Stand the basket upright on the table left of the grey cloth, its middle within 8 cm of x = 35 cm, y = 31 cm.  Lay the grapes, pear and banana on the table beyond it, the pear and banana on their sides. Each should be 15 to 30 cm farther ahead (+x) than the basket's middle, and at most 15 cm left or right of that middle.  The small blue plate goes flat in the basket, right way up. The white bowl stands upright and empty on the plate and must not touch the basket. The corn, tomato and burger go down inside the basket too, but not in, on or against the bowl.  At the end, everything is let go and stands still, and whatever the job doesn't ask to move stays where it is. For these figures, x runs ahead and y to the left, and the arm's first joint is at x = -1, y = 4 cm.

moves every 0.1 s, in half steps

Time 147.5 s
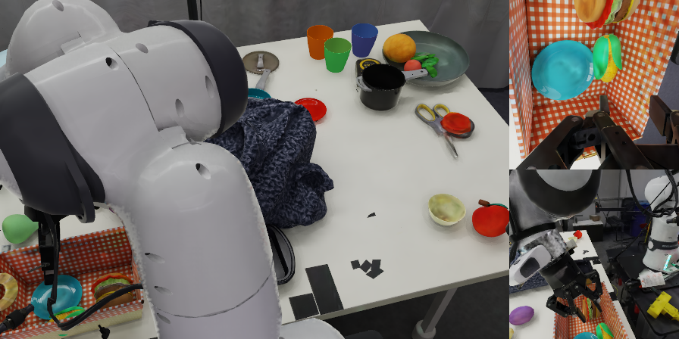C548 R410704371490588454533459415047e474568331

R603470520507514484506
R607476518507516484500
R603478518509516484505
R601478520509516486500
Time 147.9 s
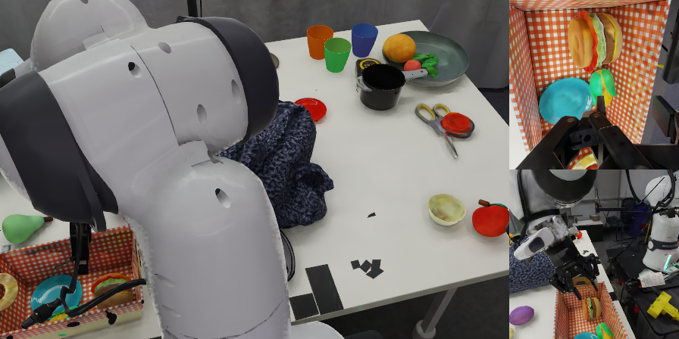C548 R424701375491590457525461412053e480564326

R599480522511516487506
R599480524513516487500
R599480526513516487505
R597480525513516487500
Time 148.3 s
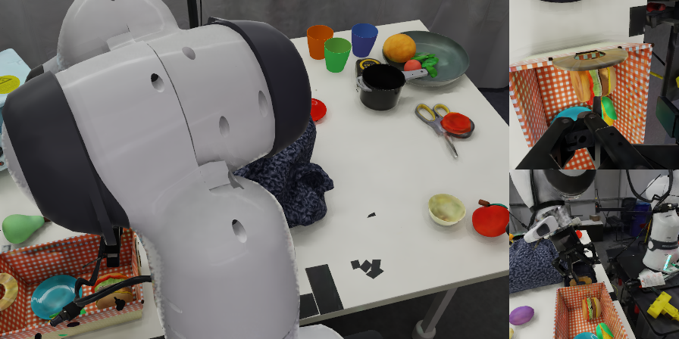C548 R439698378492592462518464409058e485561320

R597480527513516487505
R597482527515518487500
R596482529515518489506
R597482527515518489500
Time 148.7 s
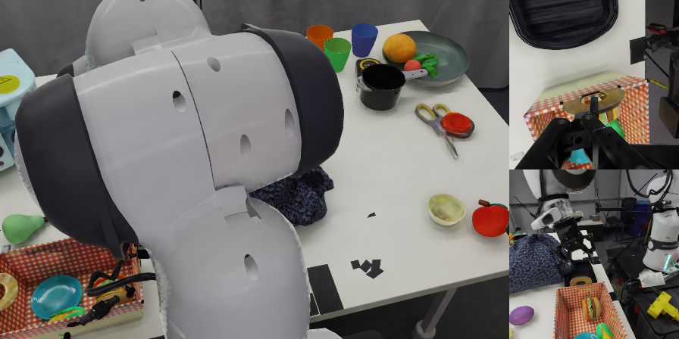C548 R452696381492594467510468406064e489559315

R597480527513516489506
R596480529513516487500
R594480529513516487506
R594480531513518487500
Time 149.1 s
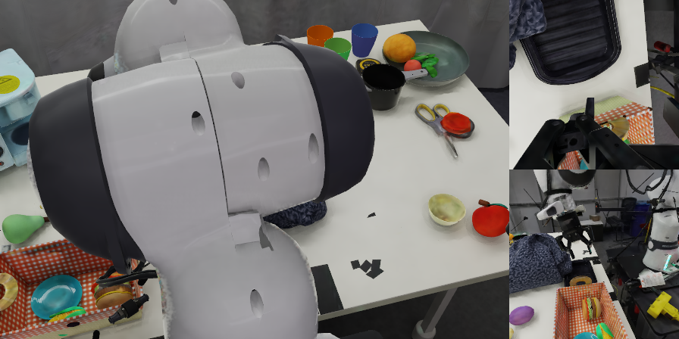C548 R466694385494596473502473404071e493558310

R594482531513518489505
R596484531513518489500
R598486532513518489505
R598488532513516487500
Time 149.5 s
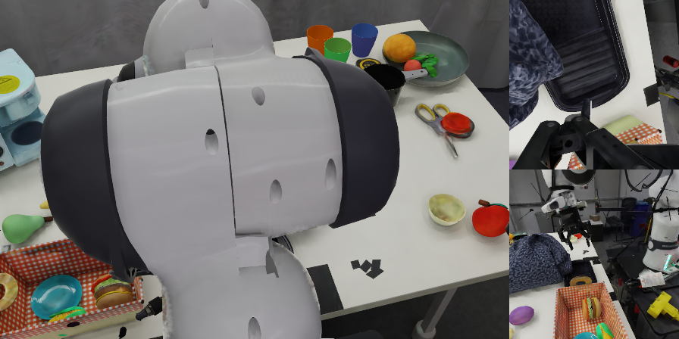C548 R480692388495597478494478403076e496557307

R598492532511518487500
R596494531509518484500
R598496534507520484500
R598500534507520482500
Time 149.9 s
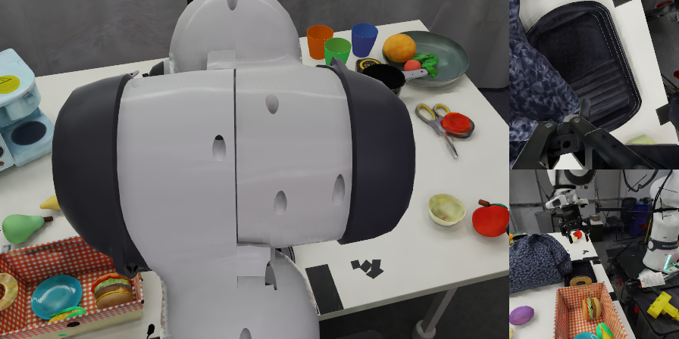C548 R494692392498598482485482403077e498557306

R600502536507520482500
R600506538505520482500
R600510540505520482500
R602514544503520482500
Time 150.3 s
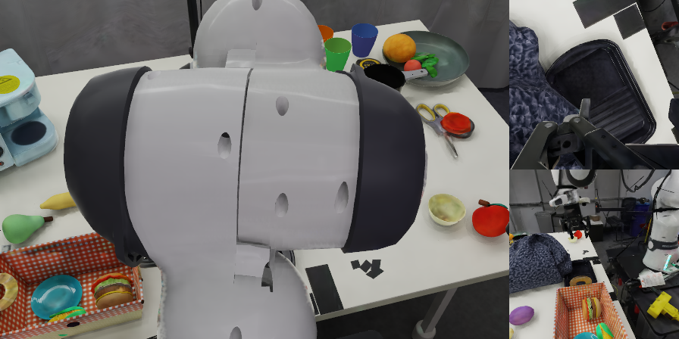C548 R508692394503599485476486404077e499557307

R603516548503520482511
R605518550503520482511
R605518550503520482508
R607518550503520480500
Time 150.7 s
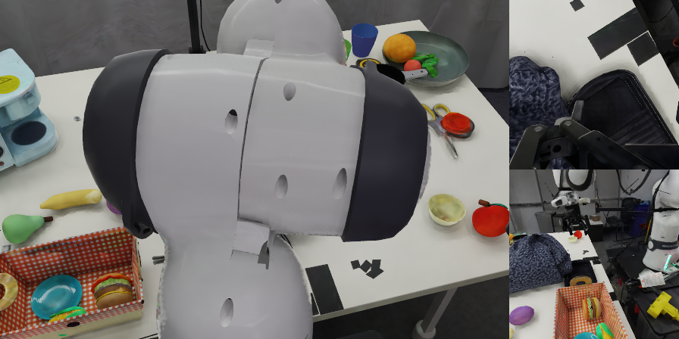C548 R521693397507599487468490406089e501558311

R607518550503520480500
R607518550501520480500
R609518550501520482500
R609518550501520482500
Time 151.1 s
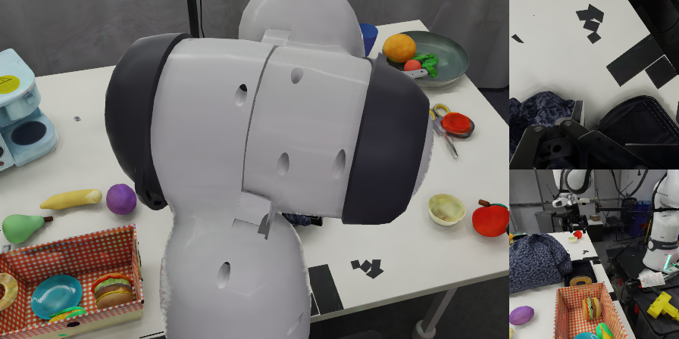C548 R535695401512599488459494409089e503559317

R611520550503520480500
R613520550503520480500
R613520548503520480500
R613520548501520480500
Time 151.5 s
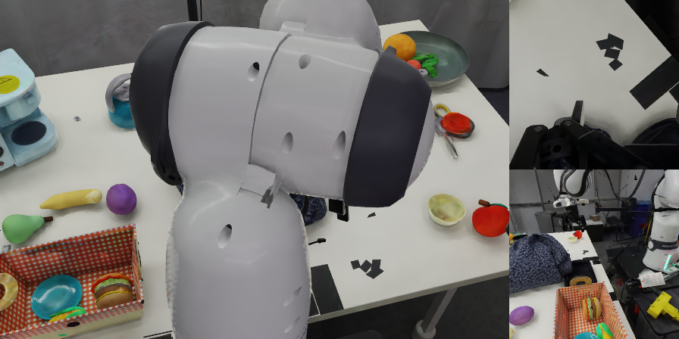C548 R548697405516598489451498413089e505561323

R613520548501520480500
R613520548501520480500
R615520551501520480500
R615522549501520480500
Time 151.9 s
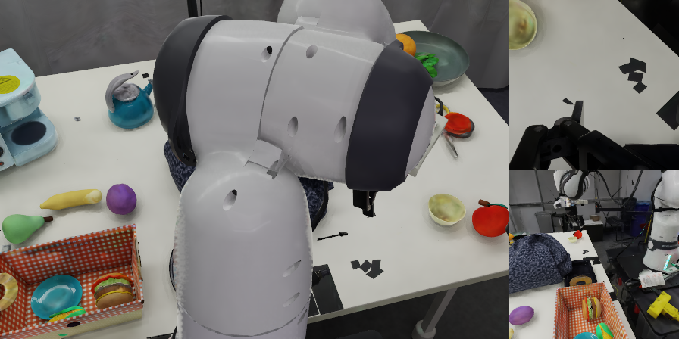C548 R562698408521597488443502418089e507565330

R617522549501520478500
R617522549501520478500
R615522549501520478500
R615520549503518478500
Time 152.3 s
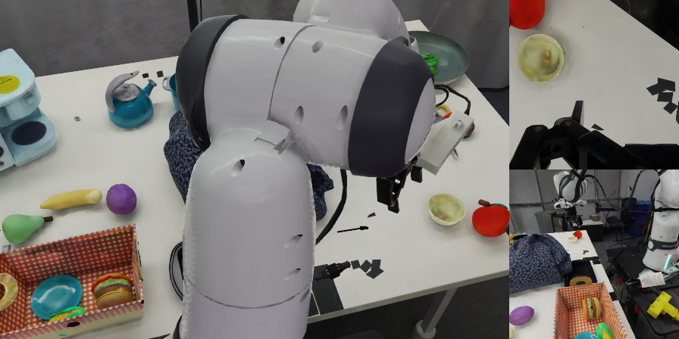C548 R576700412526596488436507423089e510569337

R617520549503518478500
R618520547501518478500
R618522547501518480500
R617522549501518480500
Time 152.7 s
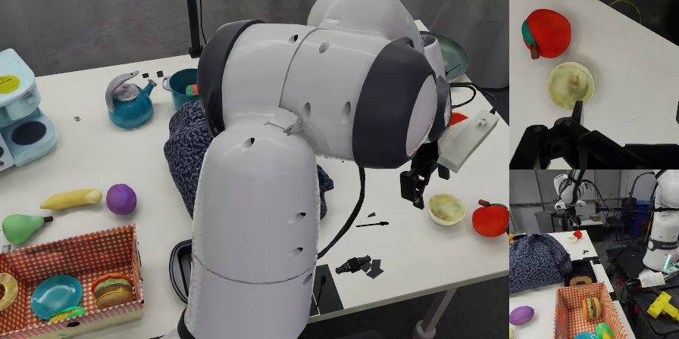C548 R590702415531594487431513429089e513574343

R615522551501520480500
R611522550503520480500
R584520545501516484500
R574520542501514486500
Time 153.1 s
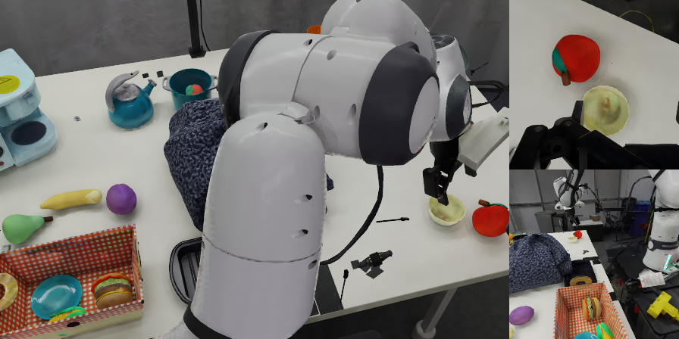C548 R604703419536592486427518434089e517580350

R564518540501512488500
R562516536501512488500
R556514533501512490500
R548514529501512490500
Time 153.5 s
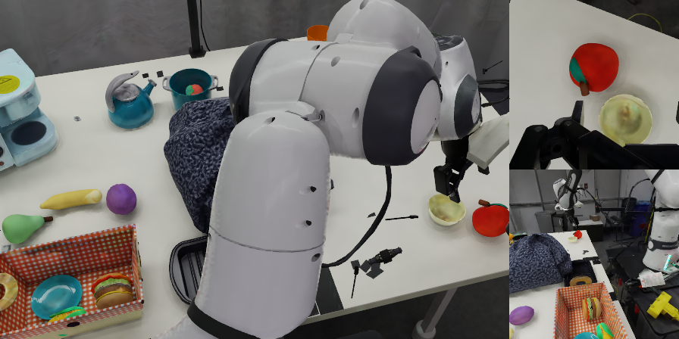C548 R611704421538591486425522437089e519585353

R540514528500510492500
R535512526498508492500
R533512524498508492500
R527510522498508494500
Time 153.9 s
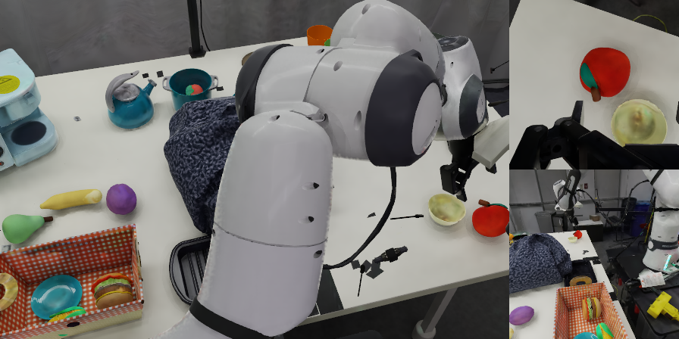C548 R615705422540591486424524439089e520587355

R525510521498508494500
R525510519498508494500
R521508519498508494500
R519508517498508496500
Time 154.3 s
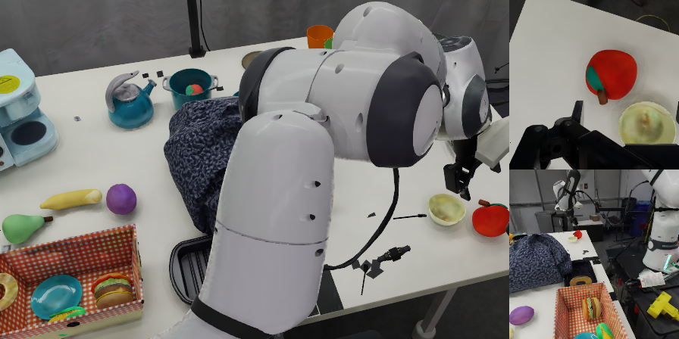C548 R617705423541590486424525440089e521589355

R515508517496506496500
R511508515496506496500
R509508515496504496500
R507508514496504496500
